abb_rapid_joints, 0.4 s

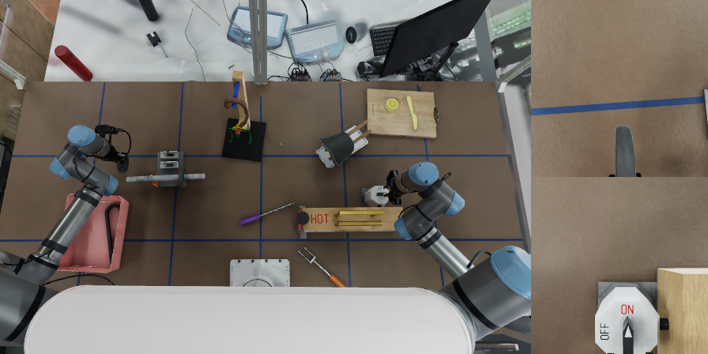R joints 56 -101 121 -81 125 134, 387 -527 184, 0 1 -100, -100 0 0, 30. L joints -67 -98 -88 -107 -131 -29, 547 617 116, 0 0 -100, -6 -100 0, 17. Camera 146 -32 1460, 23 0 -97, -1 -100 0
T_ROB_R: MoveAbsJ [56.3,-100.6,121.0,-80.8,125.5,134.1], vmax, fine, tool0;
T_ROB_R: g_MoveTo 29.7;
T_ROB_L: MoveAbsJ [-66.8,-98.1,-88.1,-106.5,-130.9,-28.9], vmax, fine, tool0;
T_ROB_L: g_MoveTo 17.0;

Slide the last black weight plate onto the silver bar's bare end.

T_ROB_R: g_MoveTo 30.1;
T_ROB_L: MoveAbsJ [-61.6,-88.4,-95.0,-113.3,-128.6,-41.0], vmax, fine, tool0;
T_ROB_L: g_MoveTo 0.0;
